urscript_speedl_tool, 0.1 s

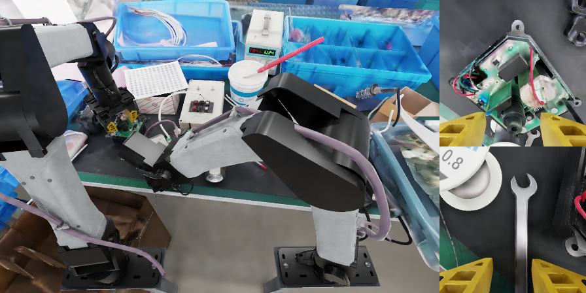R -148 546 300, -26 86 44, 87 1 50, 29. L -278 477 429, 0 100 -2, 74 1 67, 42. Camera 566, 0 81 59, 100 0 0

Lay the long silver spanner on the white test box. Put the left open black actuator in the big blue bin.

speedl(in_tool([-0.013, 0.004, -0.002, -0.01, -0.02, 0.00]), a=5) # right
rq_move(178) # right
speedl(in_tool([0.000, 0.000, 0.000, 0.00, 0.00, 0.00]), a=5) # left
rq_move(143) # left
